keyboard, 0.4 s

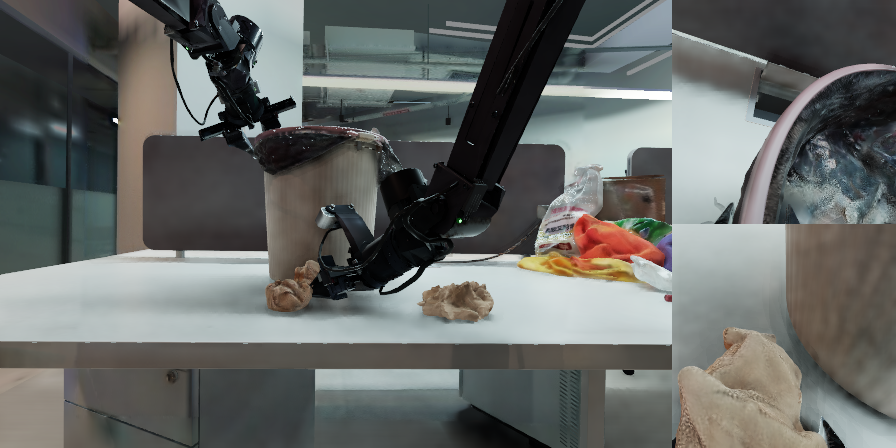R -15 104 540, -69 47 55, 62 0 79, 55. L -144 -131 682, 11 53 84, 91 -39 13, 24. Camera 112, 0 1 100, 100 -2 0

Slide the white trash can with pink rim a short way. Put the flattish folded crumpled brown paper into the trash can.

R> a2 r1 s1 x55 L> d1 x24
